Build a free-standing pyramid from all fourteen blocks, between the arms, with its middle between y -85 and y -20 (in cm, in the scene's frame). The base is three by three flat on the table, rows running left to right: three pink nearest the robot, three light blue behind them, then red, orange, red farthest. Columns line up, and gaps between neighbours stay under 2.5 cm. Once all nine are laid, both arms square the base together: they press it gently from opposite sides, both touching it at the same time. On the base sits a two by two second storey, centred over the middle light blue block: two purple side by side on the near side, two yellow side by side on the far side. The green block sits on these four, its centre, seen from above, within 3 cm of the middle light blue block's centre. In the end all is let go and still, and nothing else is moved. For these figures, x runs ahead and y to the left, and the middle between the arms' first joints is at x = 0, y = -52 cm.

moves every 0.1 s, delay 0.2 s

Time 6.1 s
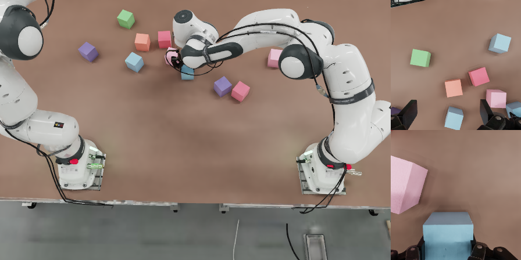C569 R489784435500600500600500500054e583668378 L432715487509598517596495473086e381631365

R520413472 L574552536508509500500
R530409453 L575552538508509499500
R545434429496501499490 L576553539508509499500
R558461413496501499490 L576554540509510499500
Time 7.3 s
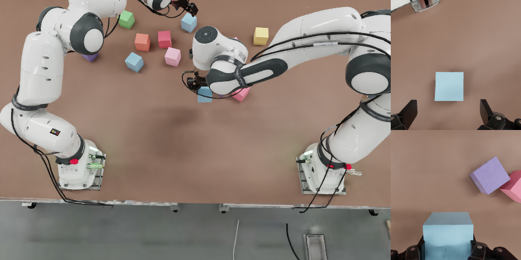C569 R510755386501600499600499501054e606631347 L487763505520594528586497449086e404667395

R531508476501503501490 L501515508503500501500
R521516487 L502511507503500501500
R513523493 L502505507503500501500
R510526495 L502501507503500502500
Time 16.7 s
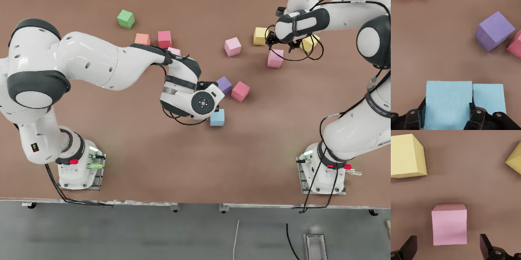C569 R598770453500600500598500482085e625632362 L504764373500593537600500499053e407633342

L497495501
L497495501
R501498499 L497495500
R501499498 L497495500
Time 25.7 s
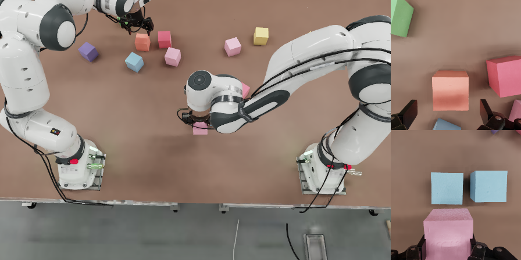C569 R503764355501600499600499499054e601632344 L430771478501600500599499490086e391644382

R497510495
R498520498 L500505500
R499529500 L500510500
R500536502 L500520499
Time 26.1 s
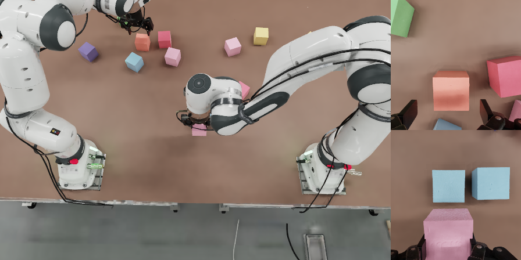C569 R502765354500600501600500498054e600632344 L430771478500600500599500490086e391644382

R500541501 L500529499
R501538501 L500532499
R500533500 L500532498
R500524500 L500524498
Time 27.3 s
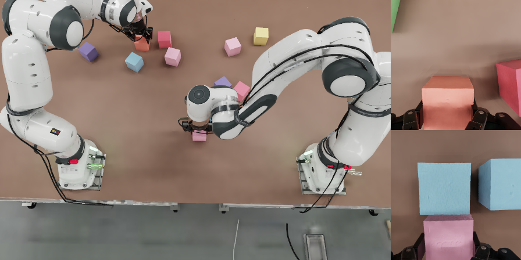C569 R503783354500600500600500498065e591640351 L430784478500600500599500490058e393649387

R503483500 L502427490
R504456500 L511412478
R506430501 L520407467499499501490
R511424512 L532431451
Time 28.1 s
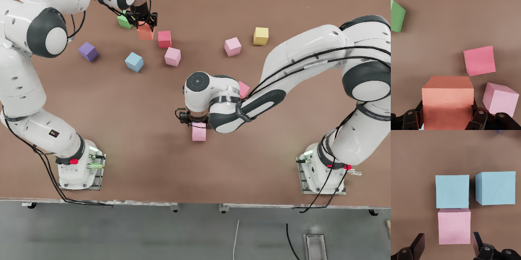C569 R501764358499600501600501498068e600633346 L442754469502600501599498490058e391637372

R541500587497491498500 L539498433500496502490
R542500589497491499500 L538495435502497502490
R539499587497490499500 L537493436502497502490
R535498584497490500500 L537492436503497502490
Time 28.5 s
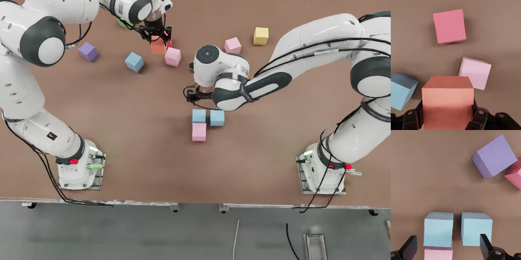C569 R511761382500600502600500506085e606631347 L458756449502600498600498492058e393634365

R531497583497489500500 L536493437503497503490
R529498584496489500500 L536493439503497503490
R529500586496489500500 L535494441504497503490
R528501588496489500500 L535494443504497503490
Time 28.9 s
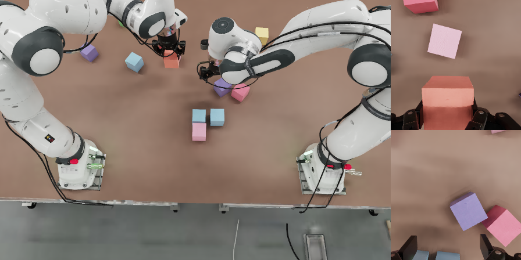C569 R523760410501600503599499514085e609632354 L473755430502600496600497494058e395632359

R528502589496489500500 L535494444504498503490
R527502590496489500500 L535494444505498503490
R527502591497489500500 L536494445505498503490
R525502587497489500500 L535495450505498503490
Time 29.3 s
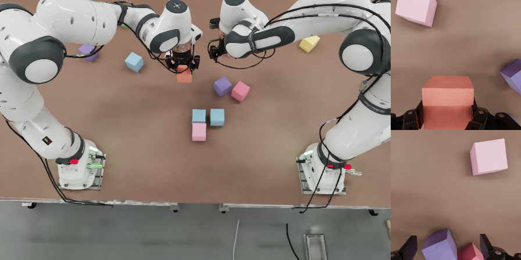C569 R534760436500600502597499523085e610636364 L488755411502600496600498496058e398632355

R524502583497489500500 L534496455504498502490
R516504563498491500500 L525499471504498502490
R510506546498493500500 L518503484504498502490
R503513525498494500500 L509512497504498503490
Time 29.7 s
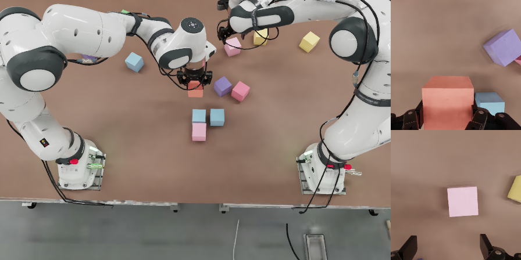C569 R544760462500600502595499531085e611643375 L499754392502600496600498498058e401632351

R500518510498495500500 L504519504504499502490
R500521503498496500500 L502524507504499502490
R500523502499496500500 L501527507504499502490
R499518503499497500500 L500522507504499502490
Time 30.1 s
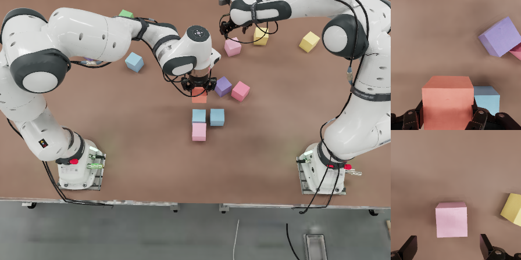C569 R546765470500600501594499534085e611649382 L502757388502600497600498498058e404633351

R499513503 L499516507504499502490
R499506504 L499508507504499501490
R499501504 L499502507504499501490
R499498504 L498498507504499501490
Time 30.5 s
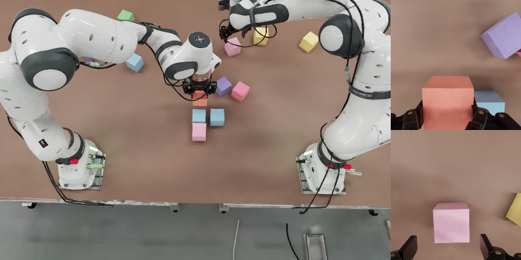C569 R546771469501600499594499535085e610652384 L503764388501600496600499499058e407635354

R500498504 L498498507504500501490
R500498504 L498498507504500501490
R500498504 L498498506504500502490
R500498503 L497498506504500502490
R500498503 L497498506504500502490
R500499503 L497498506504500502490
R500498503 L497498506504500502490
R500499503 L497498506504500502490
R500498503 L498498505503499501490
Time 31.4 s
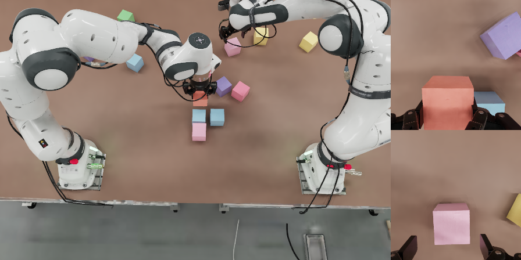C569 R546771470501600499594500535085e610652384 L503765388501600497600499499058e407636354

R500498503 L499498503
R500499503 L499498501
R500499503 L499498501
R500498503 L499498501
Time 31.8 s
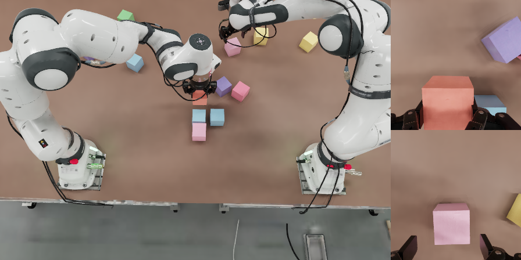C569 R546771470501600499594500535085e610652384 L503765390500600499600500499058e407636354

R500498503 L499498501
R500499503 L499498501
R500499503 L500498501
R500499503 L500498500
R500499503 L500498500
R500498503
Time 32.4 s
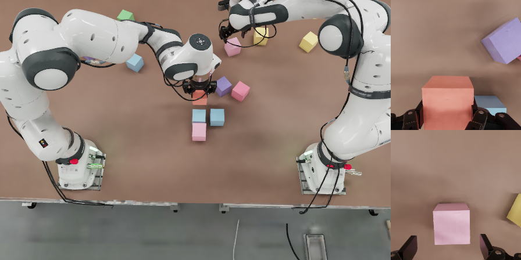C569 R546771470501600499594500535085e610652384 L503765390500600499600500500058e407636354

R500499503
R500499502
hold
hold
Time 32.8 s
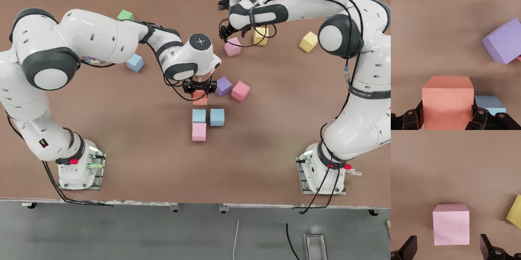C569 R546771470501600500594499535085e610652384 L503765390500600499600500500058e407636354

L500504500
L500508499
R502505502 L501519499
R503510503 L502530498
R503520503 L503541497
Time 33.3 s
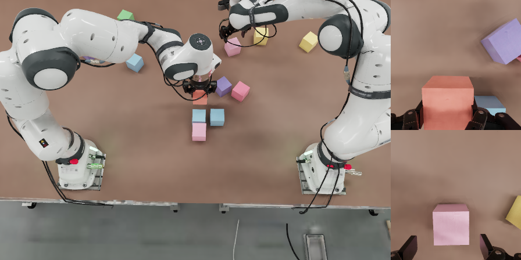C569 R546771470501600500593499536085e610652384 L503765390500600500600500500057e407636355

R501528502 L503548497
R500531501 L503547497
R499531500 L502542497
R499523500 L502532499
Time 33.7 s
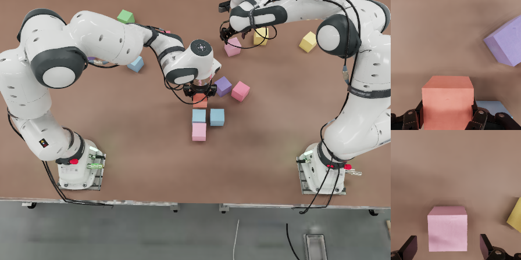C569 R547776471501600500593500536085e610654386 L503773390500600500600500500058e411639357

R499515501 L502524500
R499507501501501501460 L502516501
R499501501501501500460 L502510501
R500499501501501500460 L502507501502499500514
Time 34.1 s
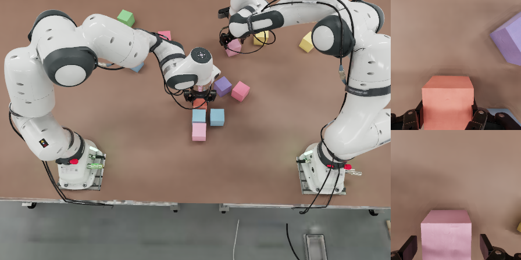C569 R547784471500600499593500537085e609658388 L503782389500600498600500500058e414642360

R500498500500501500471 L502506501502499500513
R502490497500501500485 L502505501501500500513
R503481495500501500485 L502504501501500500507
R503454491500502500485 L500495501
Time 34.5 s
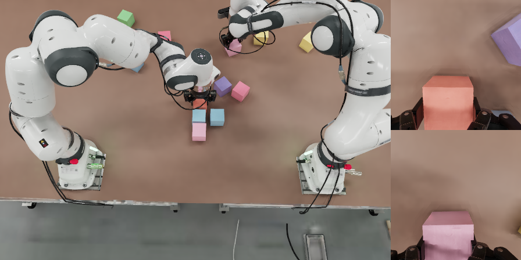C569 R546784471500600500593500537055e609658388 L503783389500600499600500500067e415643360

R503428486 L498487500
R499412466499504500490 L497460499
R496407445498506500490 L495435499
R493431418498508500490 L487429503500502500500
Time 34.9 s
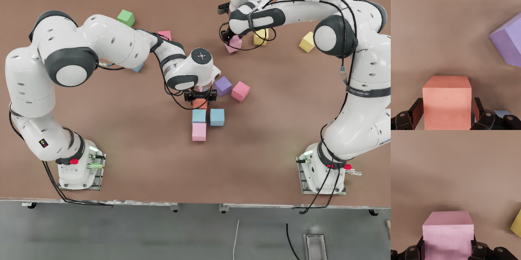C569 R546775472500600502593499537055e609654385 L504781389500600500600500500071e414642360

R494459398498511500490 L479434506499503500500
R495484386497512499490 L460458517498507499515
R495497383498513499490 L444482526496510500515
R496500385499513500490 L429499533495513500515
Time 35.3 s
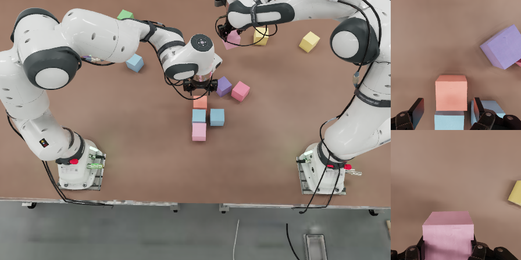C569 R540755459500600502594500534055e611642373 L503765392500600503600500499071e408636355

R497498387500514501490 L421505538495514500500
R498496389500514501490 L420504540496514498500
R500494390501514500490 L421500539497515497500
R500493392501514500490 L422498538498515497500
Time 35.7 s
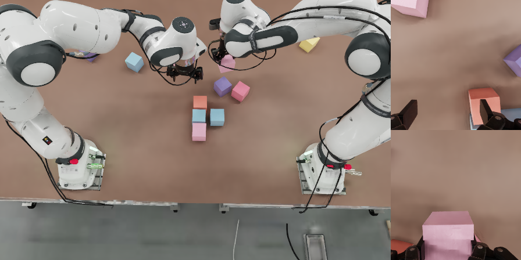C569 R532756424500600499597500525055e612632356 L484760407497600502599503486086e398631354

R500493393501514500490 L423497537499515497500
R500494395501514500490 L425497537499515496500
R500495397501514500490 L426497537498515496500
R501496405502514500490 L427498538498515496500
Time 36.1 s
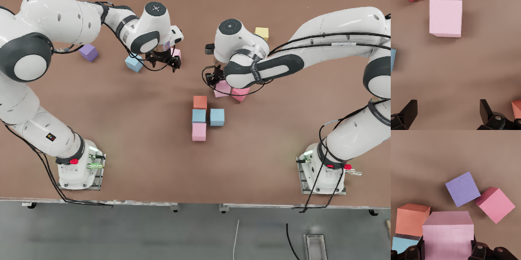C569 R526755392500600498599500515055e614627342 L460761423496600501596504471086e390629354

R501497413502513500490 L428498539499515496500
R505500436502511501490 L434499536499514496500
R507503456501509501490 L440499533499513495500
R510511479501508501490 L457502522499510495500
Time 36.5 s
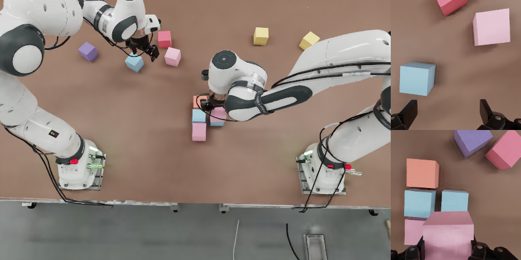C569 R521754363501600499600499507055e616625331 L437760439496600501590504457086e384628355

R512518493501507500490 L473504515499508495500
R511523498501506500490 L491512506499505496500
R510528499501505500490 L502520501499503496500
R508526499500504500490 L506528499499502496500
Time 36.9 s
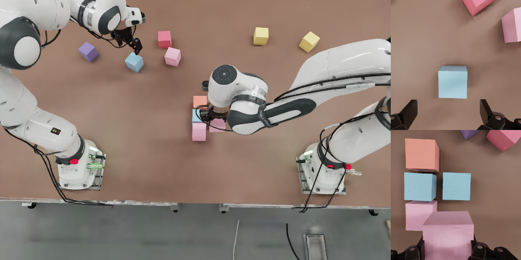C569 R521757355500600499600500503055e616625328 L421760447496600500586503449086e381628357

R507523499500504499490 L506533498499501496500
R506515500500504499490 L506530498499501496500
R506509501501504499490 L505524498499501496500
R506505502501504499490 L505516498499501496500
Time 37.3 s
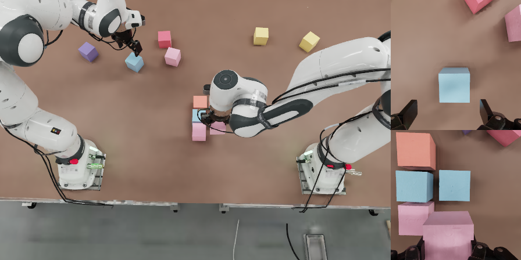C569 R522763354500600499600501502055e614625331 L421765448497600500585503447086e382629360

R506503503501504499490 L504509498500501496500
R506503503501504500490 L504506498500501496500
R506503503501504500490 L504504498500500497500
R506503502501504500490 L503505497499500497500
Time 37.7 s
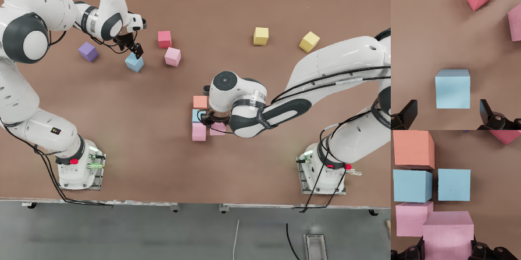C569 R522764354500600499600500502055e613626332 L421769448497600500585502447086e383631363

R506503502501503499490 L503505497499500497500
R507503502501503499490 L503505497499500497500
R507503502501503499490 L503505497499500497500
R507503502501503499490 L503505497499500497500
R507503502501503499490 L503505497500501497500
